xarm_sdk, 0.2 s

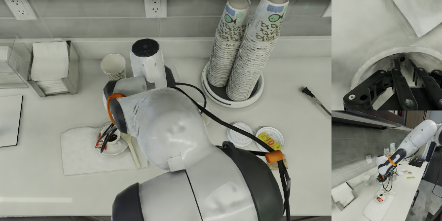R 640 277 16, 1 0 -100, 33 95 0, 21. Camera 204 157 893, 44 7 -89, 14 -99 -1
arm.set_servo_cartesian([640.3, 276.6, 15.8, 179.9, 0.5, 160.9])
arm.set_gripper_position(203)

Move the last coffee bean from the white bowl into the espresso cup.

arm.set_servo_cartesian([632.4, 277.1, 13.0, 180.2, 0.1, 160.1])
arm.set_gripper_position(204)
